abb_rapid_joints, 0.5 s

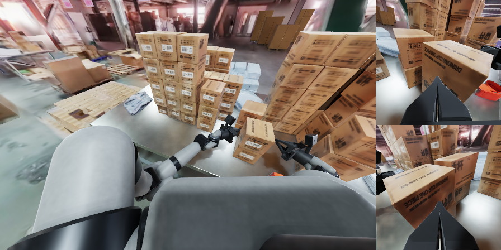R joints 45 24 56 -128 42 18 -57, 385 -402 206, 92 38 -15, 36 -92 -14, 0. L joints -7 10 -49 -98 16 12 -20, 466 -231 201, 32 -94 -13, -93 -34 16, 0. Torso joints 678. Base. Camera 62 62 653, 71 0 -70, -1 -100 -1
T_ROB_R: MoveAbsJ [45.3,23.5,56.3,-127.9,41.8,18.4,-57.1], vmax, fine, tool0;
T_ROB_R: g_MoveTo 0.0;
T_ROB_L: MoveAbsJ [-6.9,9.9,-48.9,-97.9,16.3,11.6,-19.6], vmax, fine, tool0;
T_ROB_L: g_MoveTo 0.0;
Set_torso [677.7];
Set_base [0.0,0.0,0.0];

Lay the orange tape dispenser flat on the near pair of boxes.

T_ROB_R: g_MoveTo 0.6;
T_ROB_L: g_MoveTo 0.1;
Set_base [-22.2,8.5,0.0];
